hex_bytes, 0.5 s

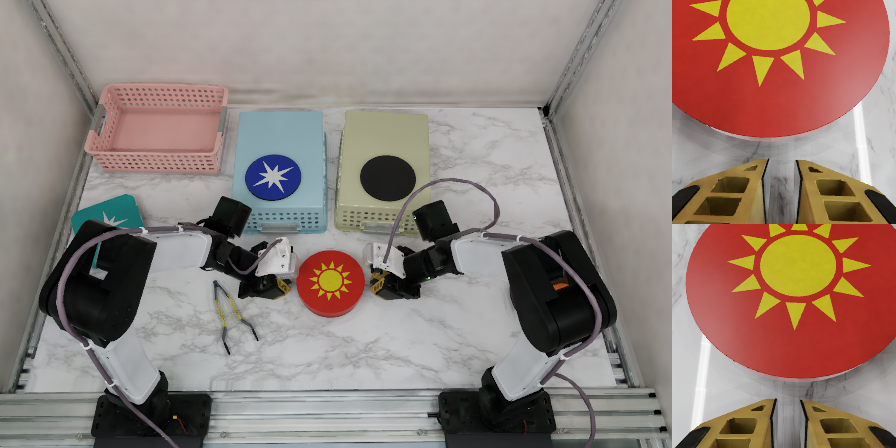R 92 936 413, -70 71 -1, 1 2 100, 13. L -86 940 413, 70 71 -5, -3 -5 -100, 13. Camera 969, 1 86 51, 100 -1 0

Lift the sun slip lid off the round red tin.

7FD7FF7FB800800800DE48038097FE8147F47FFDF0
